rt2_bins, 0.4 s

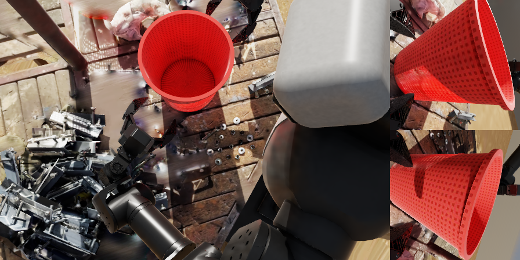R 348 -234 155, 25 90 -35, 95 -15 28, 92. L 371 29 137, 0 -91 -41, -96 11 -24, 92. Camera 160 203 1162, 9 -16 -98, -86 -51 0

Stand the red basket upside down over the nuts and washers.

0 128 135 123 128 132 127 1 130 122 132 124 129 128 0
